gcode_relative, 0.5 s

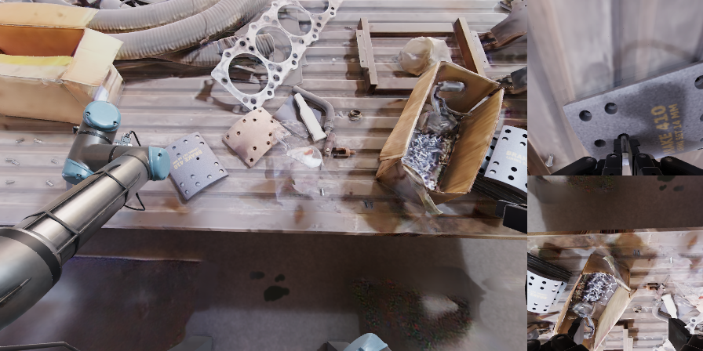R 372 -371 440, 50 -2 -87, 3 100 0, 88. L 603 575 55, -2 59 -81, -100 1 4, 11. Camera 251 -1 838, 38 4 -93, 4 -100 -2

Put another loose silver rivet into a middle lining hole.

T2 G91 G1 X0.1 Y0.2 Z-2.8 A0.0 B0.0 C0.0 S0.0
